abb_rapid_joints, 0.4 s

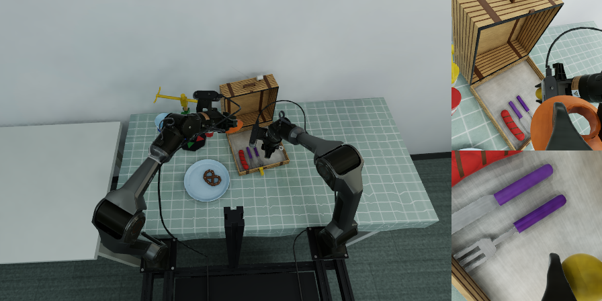R joints 26 111 -71 -6 37 -48, 386 -132 61, 32 10 -94, 91 -31 28, 33. L joints -31 87 -84 -20 44 -6, 336 22 319, 51 -60 -61, -47 -79 39, 27. Camera -155 49 981, 50 -1 -87, -7 -100 -2
T_ROB_R: MoveAbsJ [26.1,110.9,-71.4,-6.3,37.1,-47.7], vmax, fine, tool0;
T_ROB_R: g_MoveTo 33.1;
T_ROB_L: MoveAbsJ [-31.3,86.7,-83.8,-20.1,44.1,-6.0], vmax, fine, tool0;
T_ROB_L: g_MoveTo 27.2;

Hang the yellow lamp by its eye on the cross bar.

T_ROB_R: MoveAbsJ [32.3,107.0,-71.5,-16.1,40.9,-52.3], vmax, fine, tool0;
T_ROB_R: g_MoveTo 0.0;
T_ROB_L: MoveAbsJ [-30.9,86.6,-83.6,-21.0,43.2,-5.5], vmax, fine, tool0;
T_ROB_L: g_MoveTo 0.0;
